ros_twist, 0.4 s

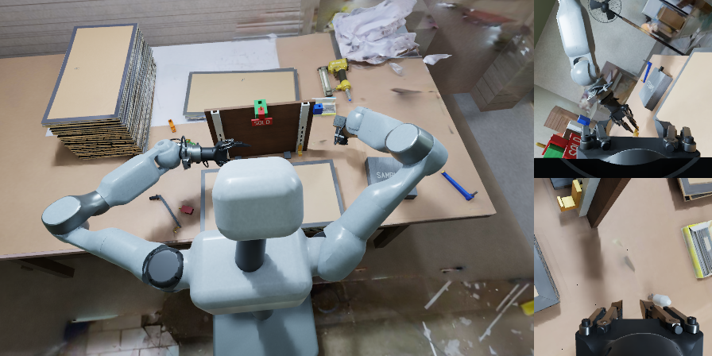R 579 -415 83, 39 0 -92, 87 -33 36, 27. L 428 -11 262, 4 -98 -20, -47 16 -87, 65. Camera -193 -37 1215, 47 -3 -88, -9 -100 -1

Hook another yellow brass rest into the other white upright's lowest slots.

right_twist: {linear: {x: 0.014, y: -0.049, z: -0.005}, angular: {x: -0.19, y: 0.09, z: 0.29}}
right_gripper: {position: 0.028}
left_twist: {linear: {x: 0.000, y: 0.000, z: 0.000}, angular: {x: 0.00, y: 0.00, z: 0.00}}
left_gripper: {position: 0.065}
